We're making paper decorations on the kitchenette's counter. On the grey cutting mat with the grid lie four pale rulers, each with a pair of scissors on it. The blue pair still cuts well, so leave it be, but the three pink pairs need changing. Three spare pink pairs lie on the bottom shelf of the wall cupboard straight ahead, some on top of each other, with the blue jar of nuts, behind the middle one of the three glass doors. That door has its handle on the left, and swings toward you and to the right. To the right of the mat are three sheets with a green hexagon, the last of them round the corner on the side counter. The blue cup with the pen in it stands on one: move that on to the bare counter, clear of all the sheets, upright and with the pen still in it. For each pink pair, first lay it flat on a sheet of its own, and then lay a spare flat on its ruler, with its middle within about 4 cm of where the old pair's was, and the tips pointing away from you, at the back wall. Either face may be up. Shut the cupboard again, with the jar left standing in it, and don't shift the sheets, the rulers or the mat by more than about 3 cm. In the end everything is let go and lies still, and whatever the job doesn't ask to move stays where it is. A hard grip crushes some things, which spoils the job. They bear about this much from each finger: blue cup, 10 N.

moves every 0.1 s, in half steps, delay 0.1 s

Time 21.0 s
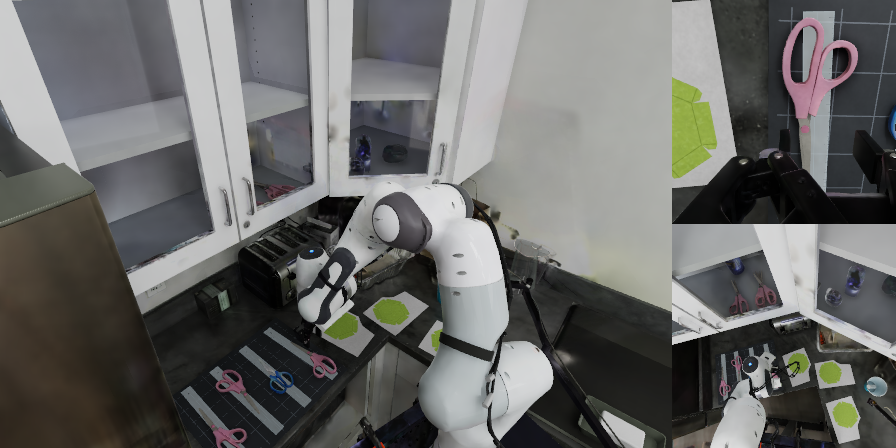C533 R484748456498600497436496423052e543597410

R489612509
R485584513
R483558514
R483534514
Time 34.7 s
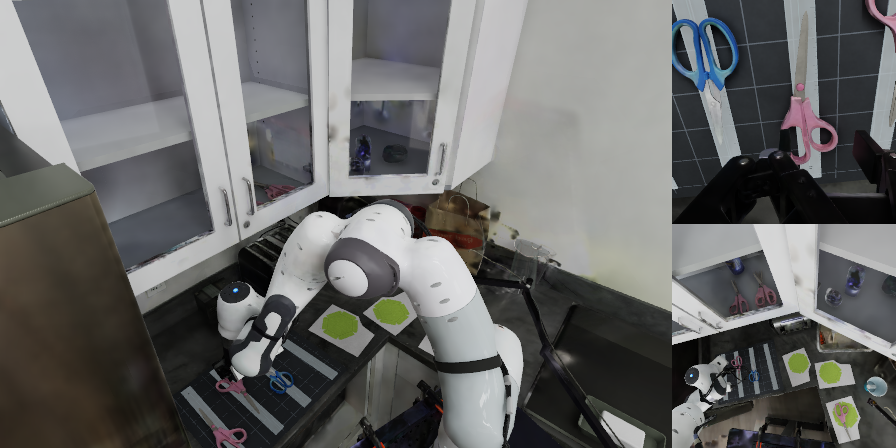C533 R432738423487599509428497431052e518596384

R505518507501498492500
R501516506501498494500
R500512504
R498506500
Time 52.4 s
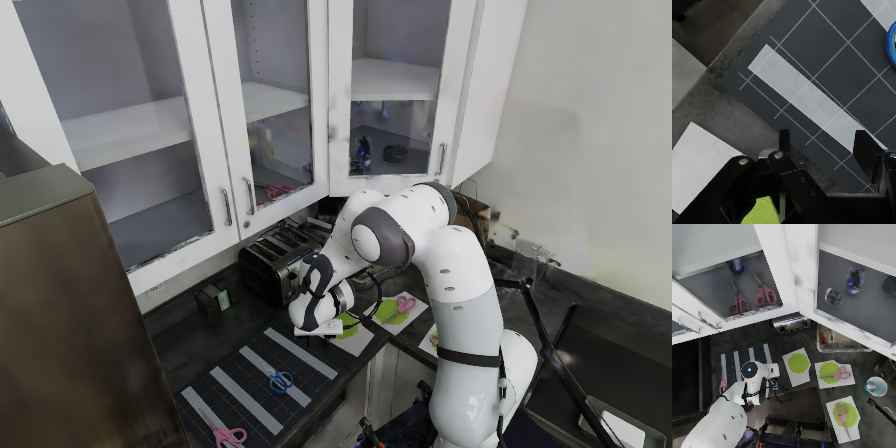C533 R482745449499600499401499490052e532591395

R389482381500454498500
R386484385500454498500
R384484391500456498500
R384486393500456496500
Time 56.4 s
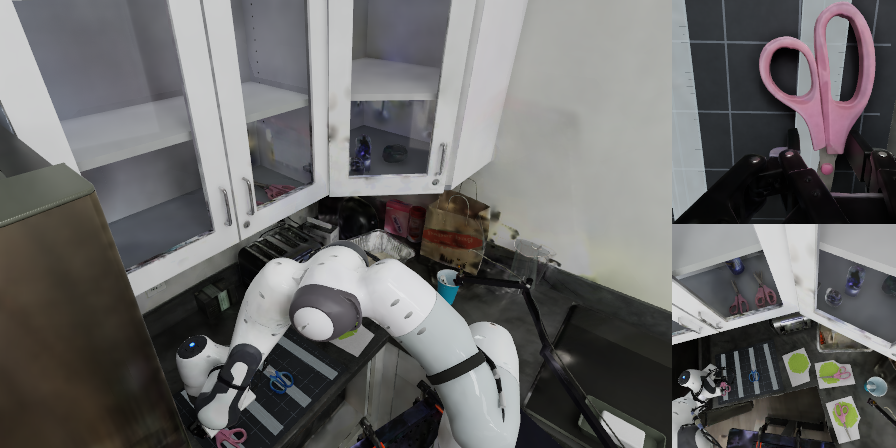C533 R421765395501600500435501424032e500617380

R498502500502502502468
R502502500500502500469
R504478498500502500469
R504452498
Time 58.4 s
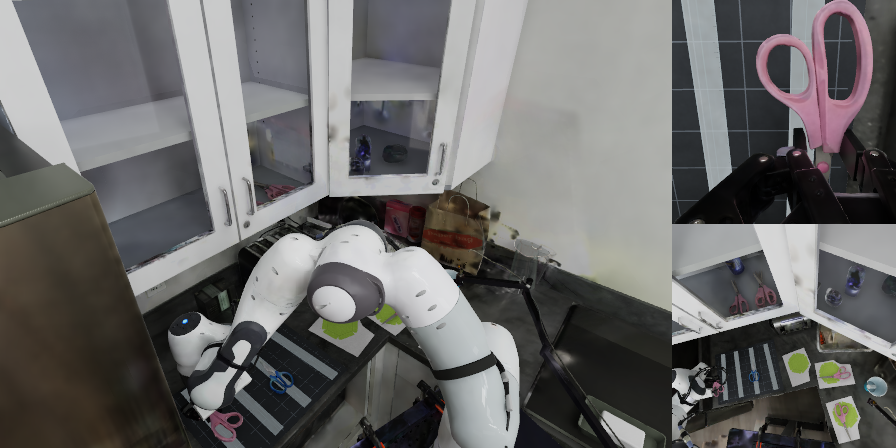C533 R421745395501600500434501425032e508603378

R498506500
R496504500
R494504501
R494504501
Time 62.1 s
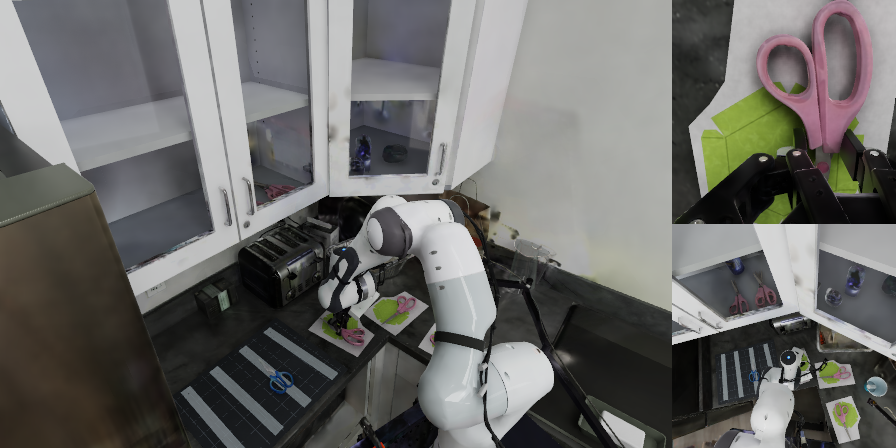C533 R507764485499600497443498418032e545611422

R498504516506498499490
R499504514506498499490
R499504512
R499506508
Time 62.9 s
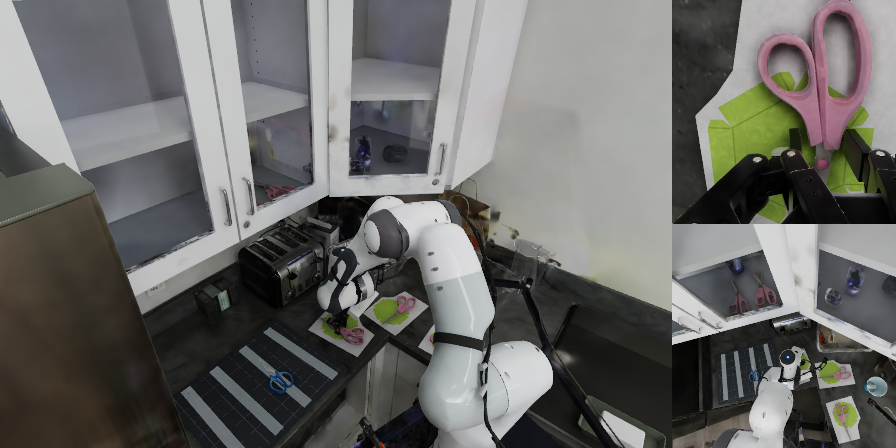C533 R506765487500600500443500418046e543612422

R502500498500500500506
hold
hold
R502472498
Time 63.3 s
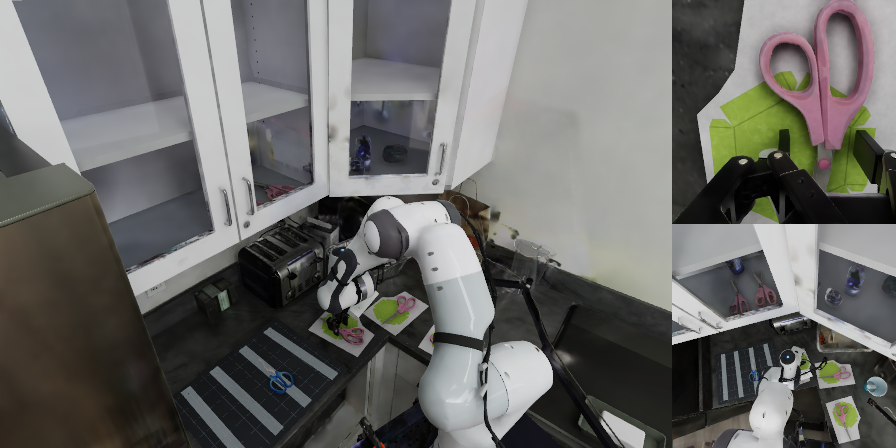C533 R506765487500600500444500417053e543612422

R500446498
R493394487502500502500
R484348474501500506500
R471320445503498510495
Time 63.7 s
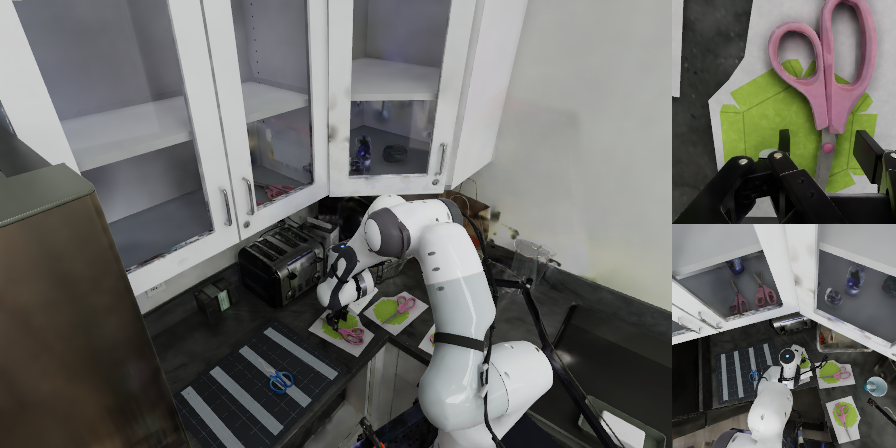C533 R504757490499600504444502417053e545607419

R461306420503498514495
R459308400504498516494
R458316390504498518500
R462322388504498518495
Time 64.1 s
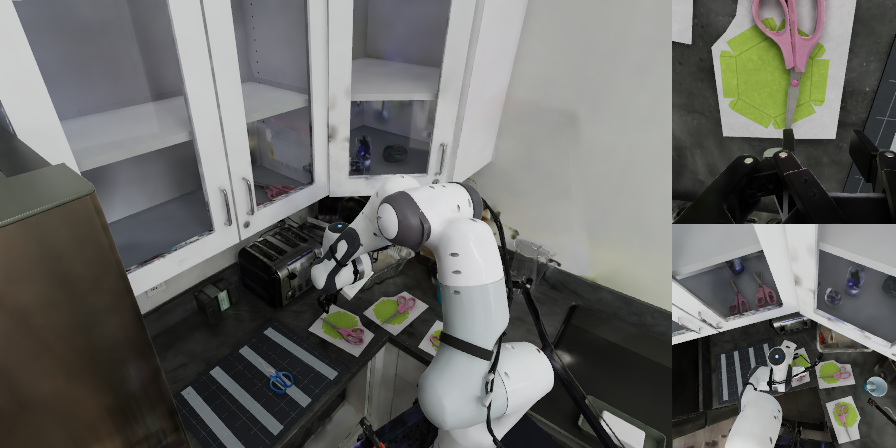C533 R494731484490599509445502416045e549591406

R464326390506498521500
R467326398510498521495
R471328405512496523500
R472326413514496523500
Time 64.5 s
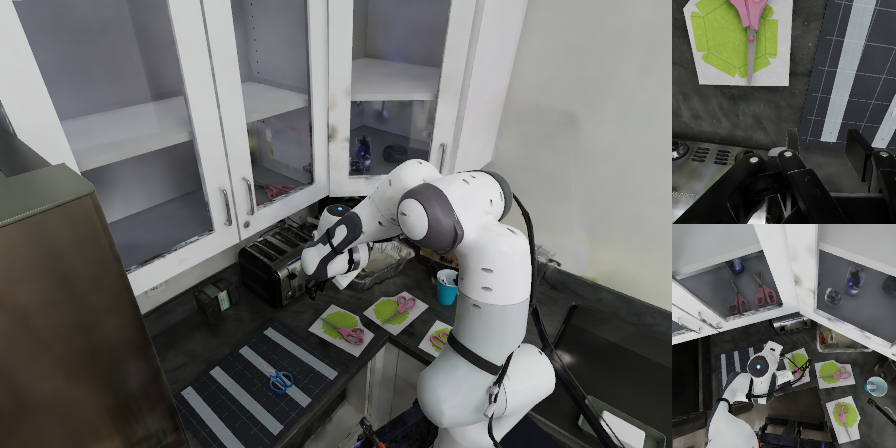C533 R484705474477596515446500416039e554579387

R475328419516496526500
R477328426516496526500
R475328427517496528500
R470328431519496532500
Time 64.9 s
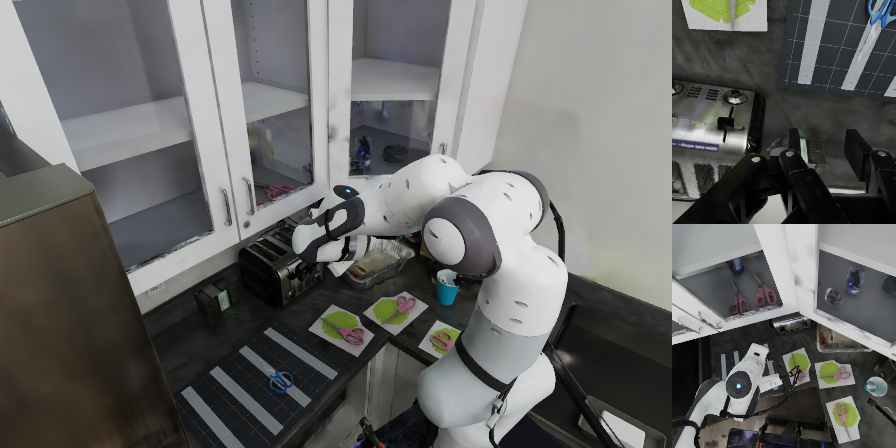C533 R476679468463590524447501415039e559573366

R468328433519496534500
R471328441519498536500
R473328449521498538500
R472332457522498540500
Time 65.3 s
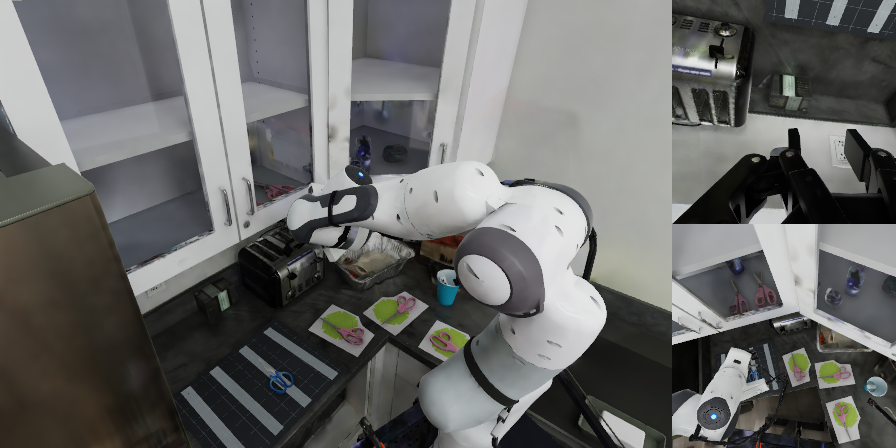C533 R469652462447578534447501415039e566571350

R469334463522496540500
R452360481521498534500
R434382500517498530500
R418424520510498521500
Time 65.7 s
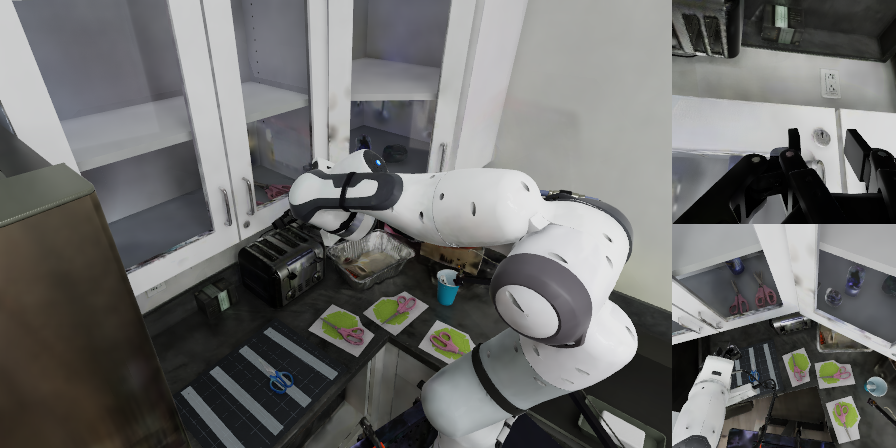C533 R463628460434562542447501415039e571572343

R410460536505498513500
R411488548501498508500
R413502552
R426506541
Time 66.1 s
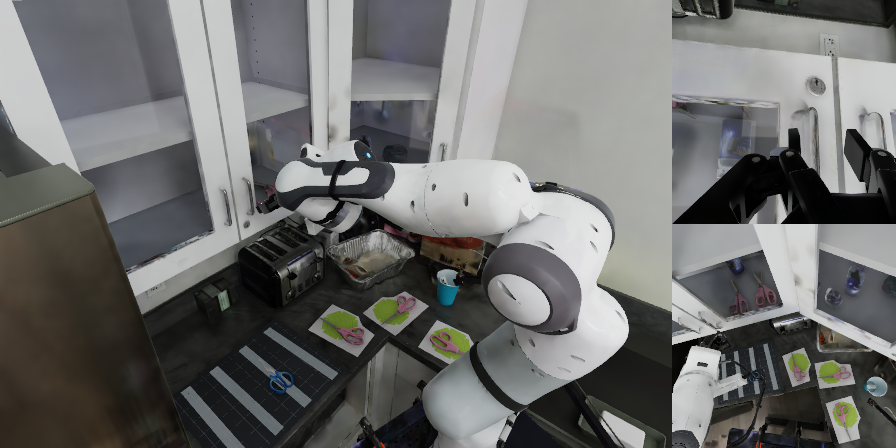C533 R453623464431558543447500415039e568571348

R439504530
R458498518
R471496507
R482494500
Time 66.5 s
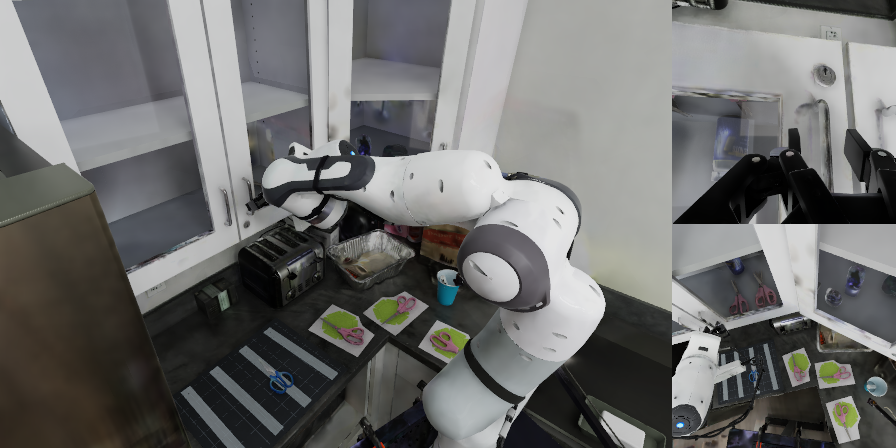C533 R447624468430558543448500415039e564571355

R486496497
R488498495500500500461
R488498495500500500461
R490500497500500500464
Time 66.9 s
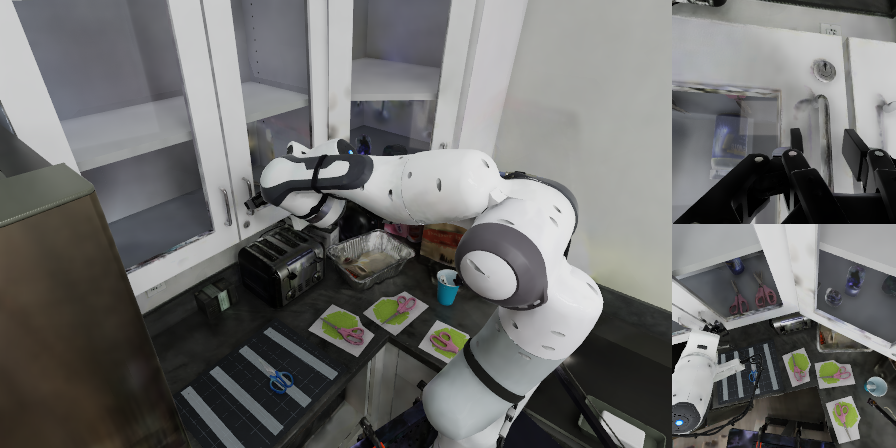C533 R446623468430558543448500415027e563571356

R496500502500500500473
R500502504500500500482
R498502500500500500491
R498502500500500500491
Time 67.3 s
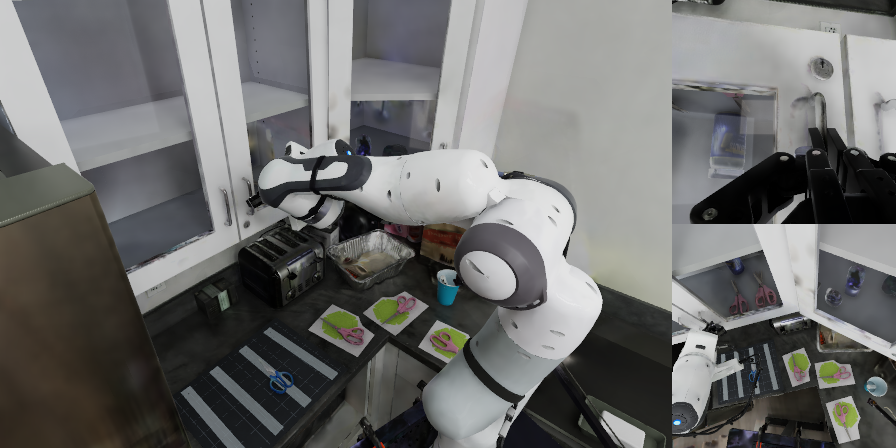C533 R445623468430557543448500415009e564571355

R511502491500496500491
R526500480500494500491
R552500465500488500491
R577502447500482500491
R607502432498478500491
R630502424498476500491
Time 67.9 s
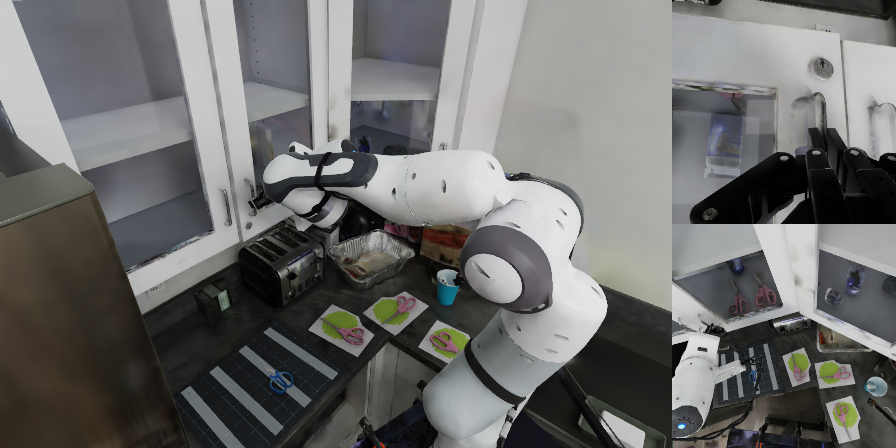C533 R450623465428558539453500412009e567571352

R648502426500476500491
R657500428500476502491
R660500439500476504491
R662500449501478506491
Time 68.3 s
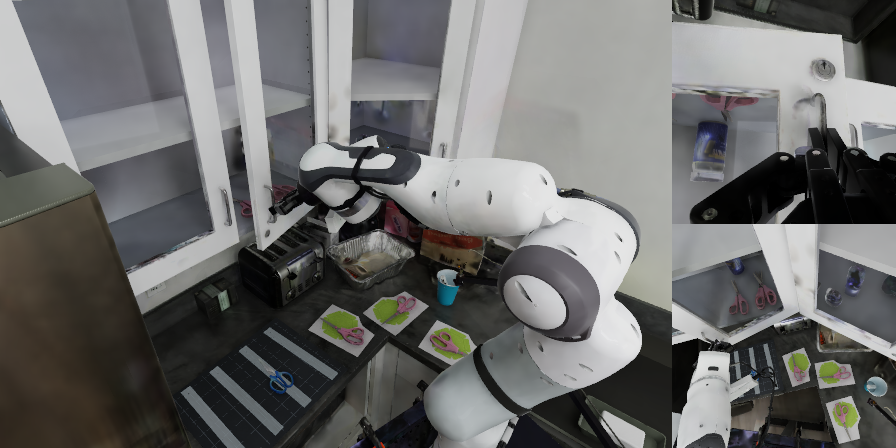C533 R466623456425560529464500407009e578573341

R660500461501478506491
R657500471502478504491
R657500481502478504491
R656500491504480504491
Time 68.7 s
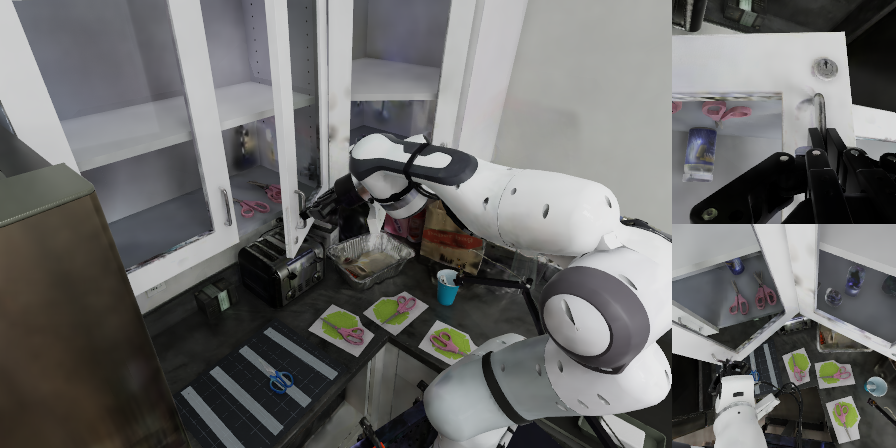C533 R486623451422559519476499403009e588577333

R651500500504480504491
R648500508504480504491
R643500517504478504491
R638500525502476504491
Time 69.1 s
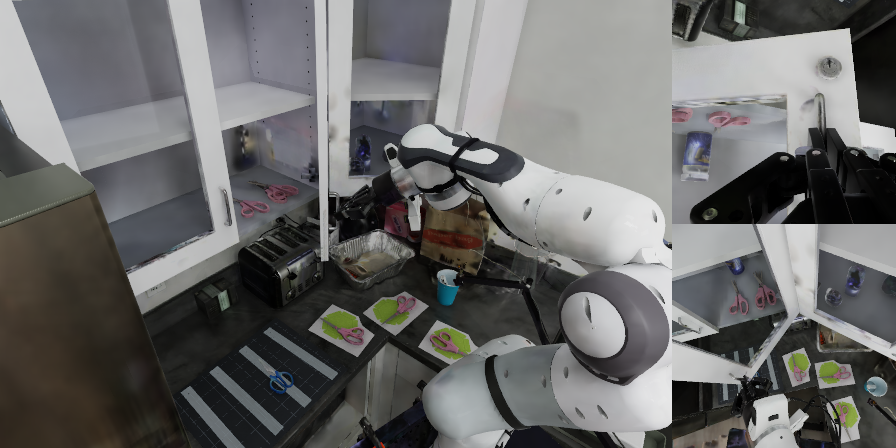C533 R507623452420559512485500401009e593579330

R630500532502474502491
R623500538500472502491
R614500543500472502491
R608500546500472502491
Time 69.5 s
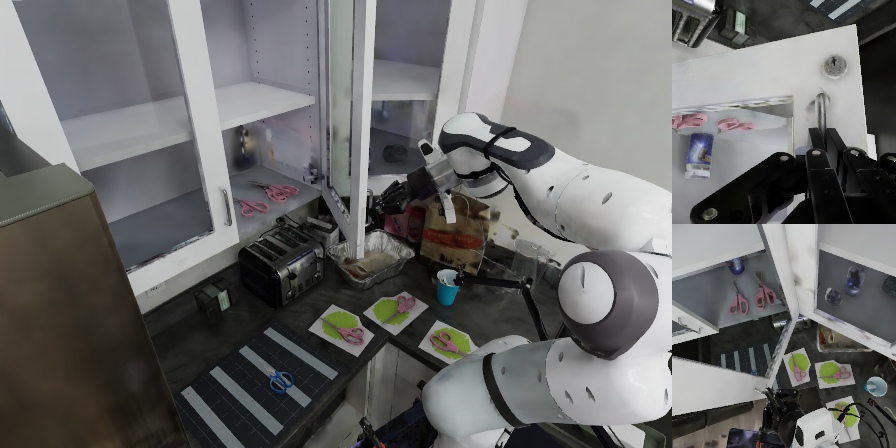C533 R527623458419558505494500400009e594578336

R590500545500472502491
R575500539500474502491
R554500529498476502491
R538500520500480502491
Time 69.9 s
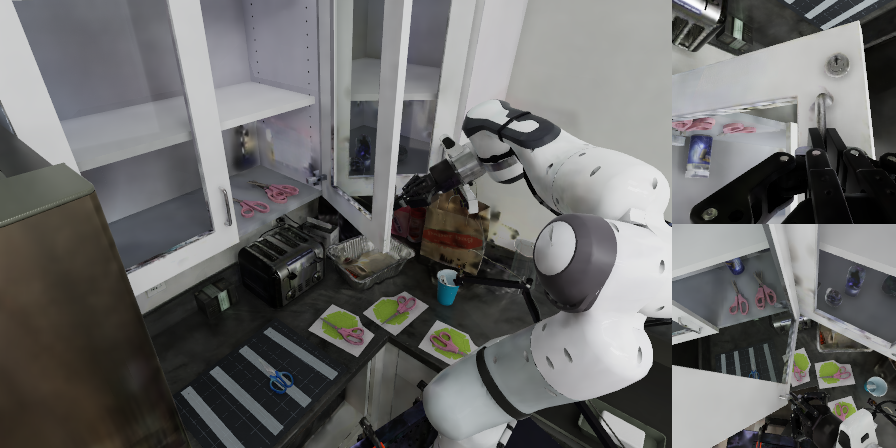C533 R539623465418558498503500400009e592575346

R523500510500484502491
R512500503500488502491
R504500496500490502491
R501500494500492502491
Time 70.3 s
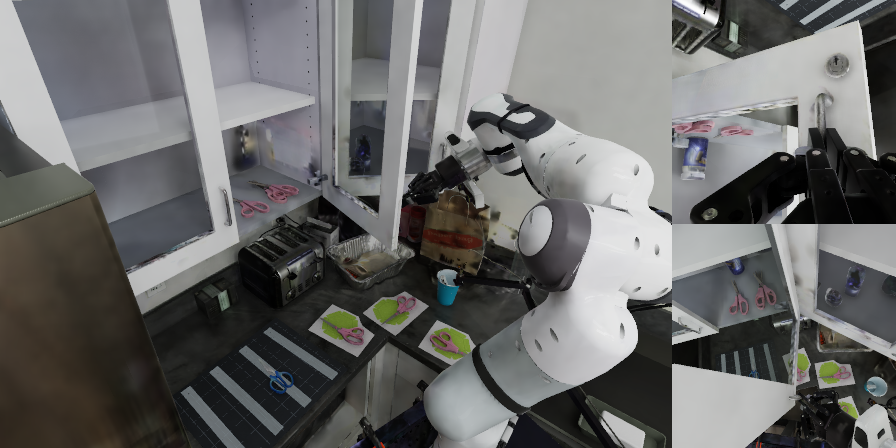C533 R542623467419559495506500400009e590574351

R499500494500492504515
R497502494500492504515
R497502492500492504515
R497498492502494504507
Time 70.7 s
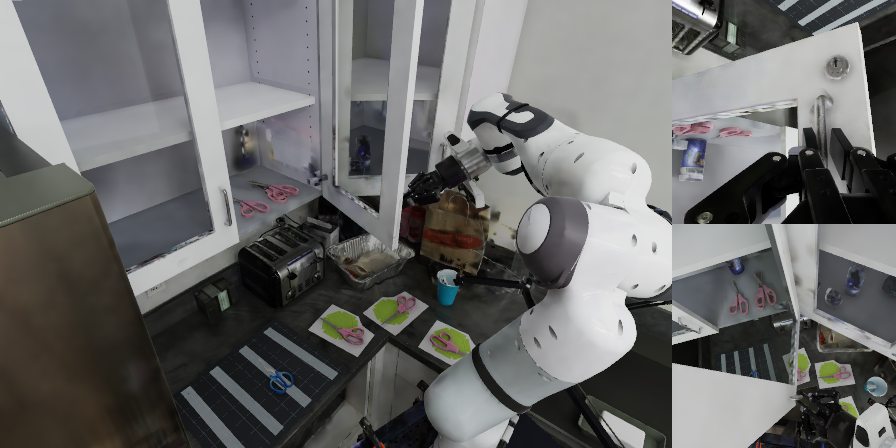C533 R542624467419559493508499400024e590574352

R499492494
R500490496
R500490496
R498494498
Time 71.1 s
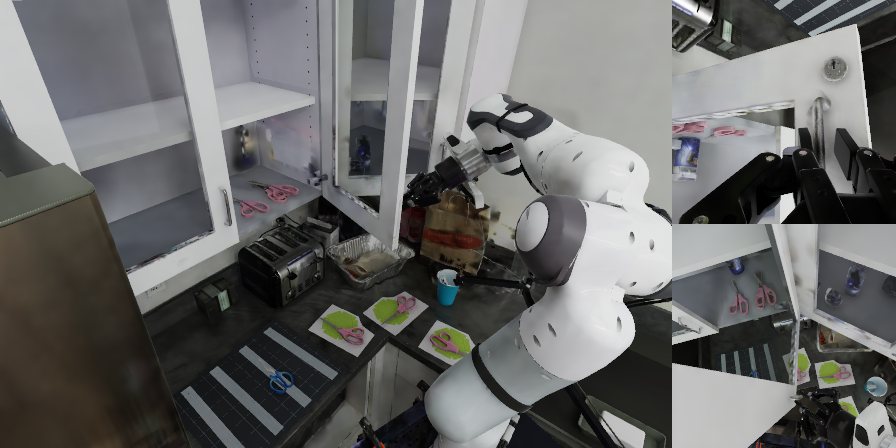C533 R543624466419558492510500401024e590574353

R496496498
R496496498
R496496498
R496496498
R496498498
R496498498
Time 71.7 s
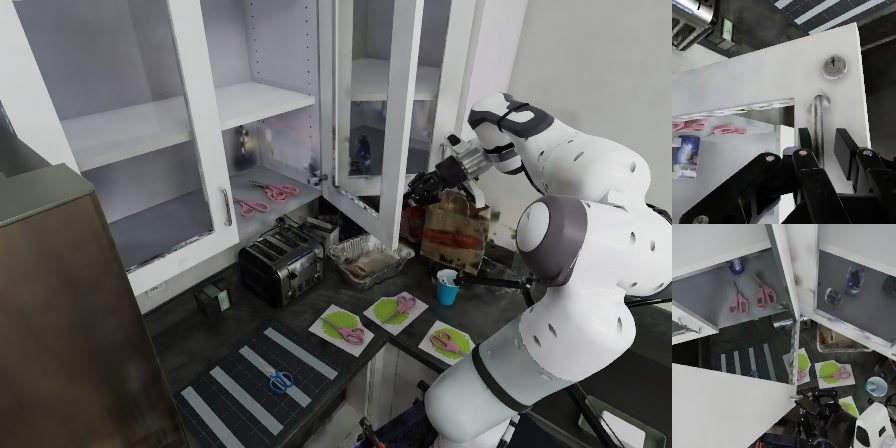C533 R543623466419558492510500401024e590574353

R496500498
R496502498
R498502498
R498502498
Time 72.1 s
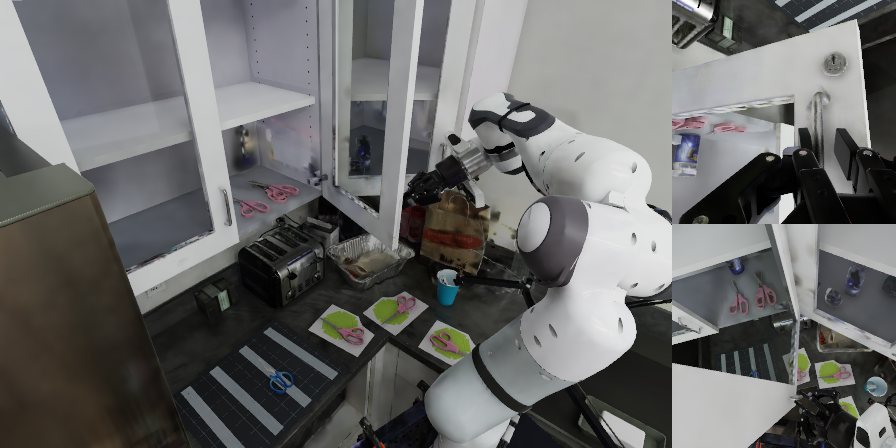C533 R542623466418557492510500401024e591574353

hold
hold
hold
hold
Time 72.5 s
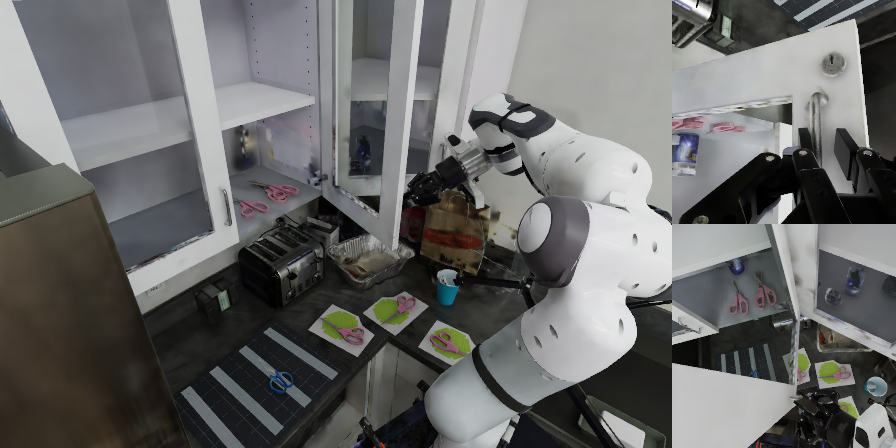C533 R542623466418557492510500401024e591574351

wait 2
R526502498498504496500
R553502495499506494500
R564504482495520469500
R565506466491532447500
R550502455490542431500
R535498449491548423500
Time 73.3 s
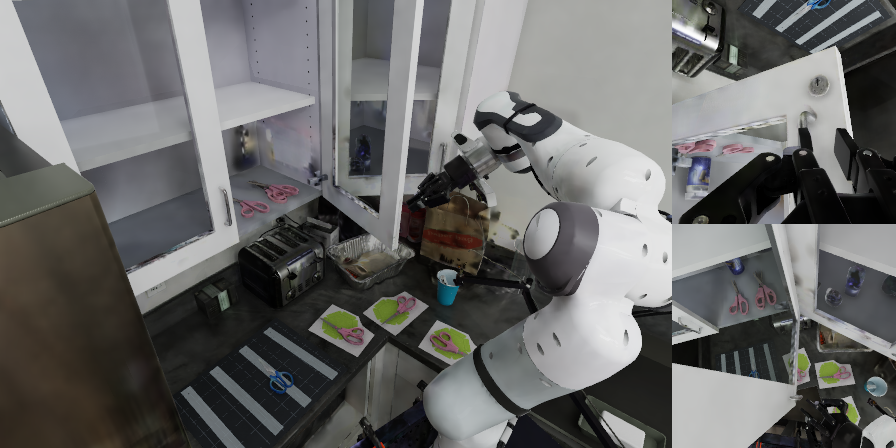C533 R550624463429571497498494400024e591575345

R528502442491554421500
R530508443491558421500
R517514425494568437500
R504516412499576452500
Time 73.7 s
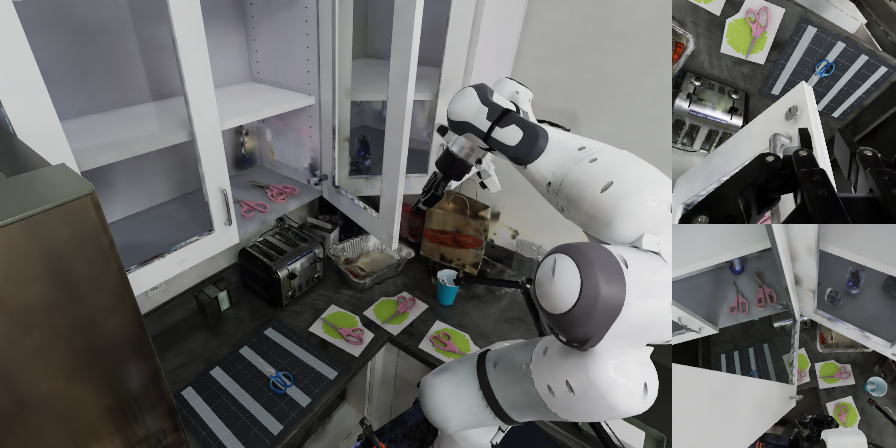C533 R551622453461592507470494405024e588578329

R466520396506576480500
R434520387514572499500
R399522404517556508500
R371524424519540512500
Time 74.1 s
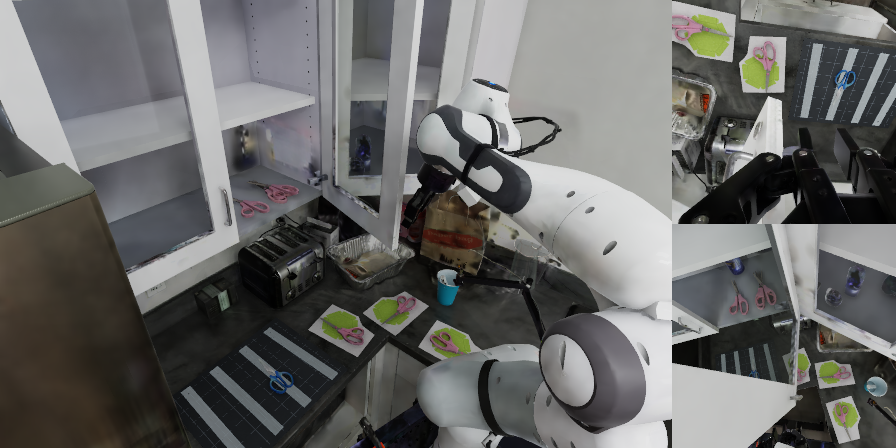C533 R540622438470593520440498420024e584586312

R353524462517528512500
R342526493513520509500
R345524542509514509508
R350522578507510509508
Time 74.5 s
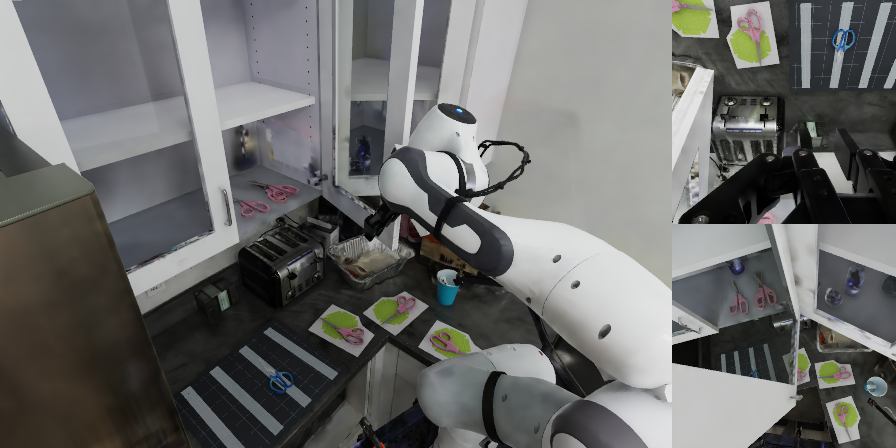C533 R517625432467589532431501427026e582592304

R368522622505508509511
R379522651503506508505
R387518672503504508510
R388514682501504508506
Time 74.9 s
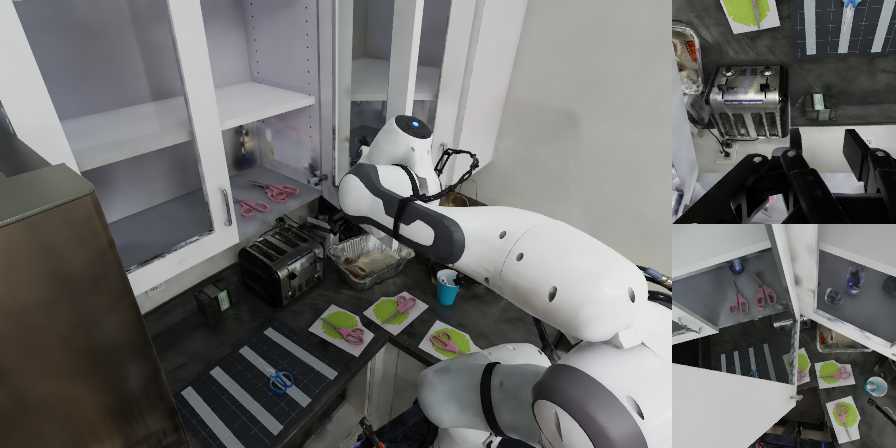C533 R500627448464585540428502430039e577583316

R390514689501504508509
R392512691501504508505
R391514693501502506506
R391514693502502502500
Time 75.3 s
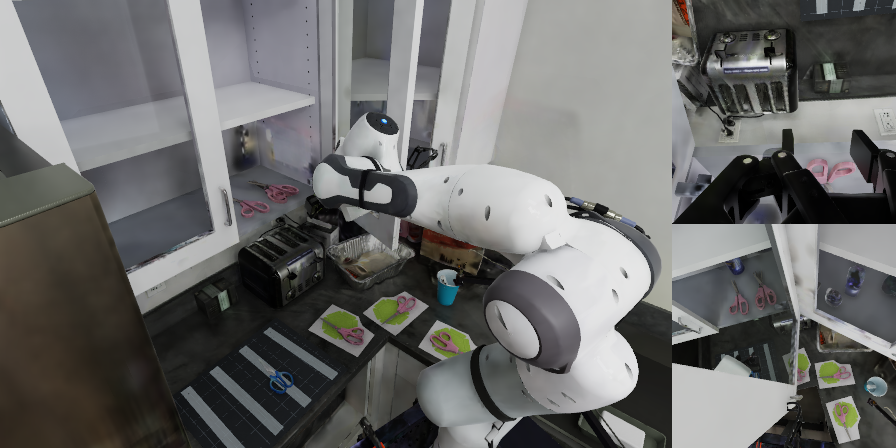C533 R486629471460582542427500432049e568574340

R391516693
R387516692500502500500
R392516685
R397516679
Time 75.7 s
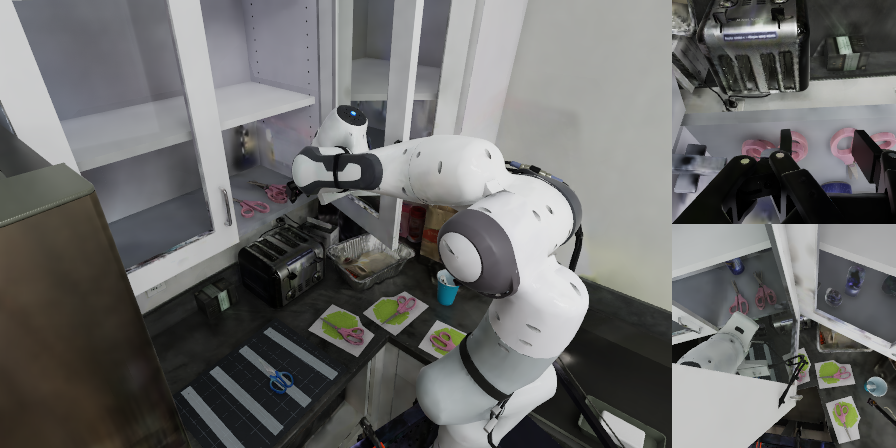C533 R471631494461581544426501433050e561573365

R420514649
R439512619
R460510579
R478506546
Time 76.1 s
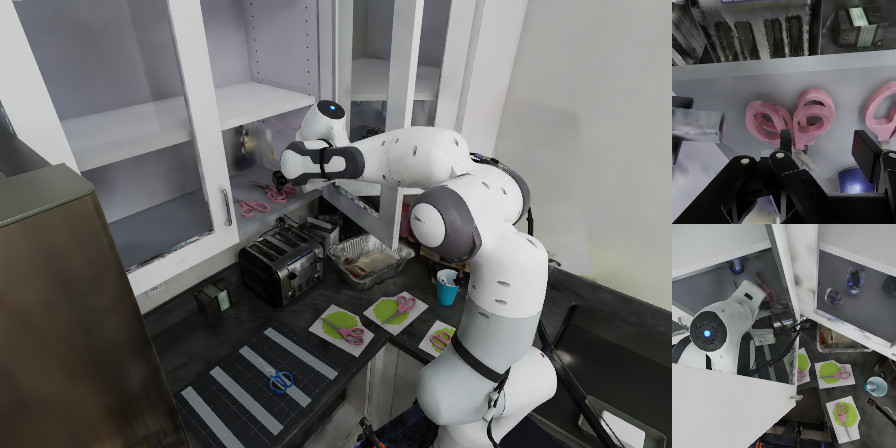C533 R462633511459580544426499433050e556577384

R489504527
R497504516
R501506514499500494500
R503510512497500494500
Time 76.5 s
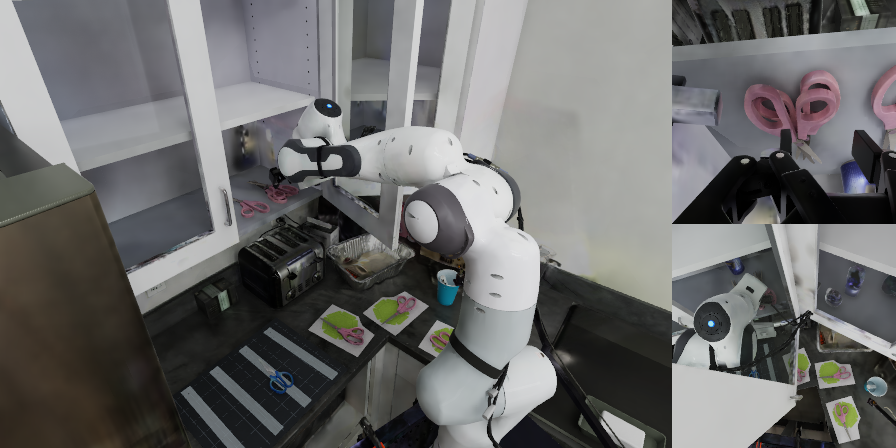C533 R460632513459580544426499433050e555578387

R501510512
R499508512
R499504508
R500502504
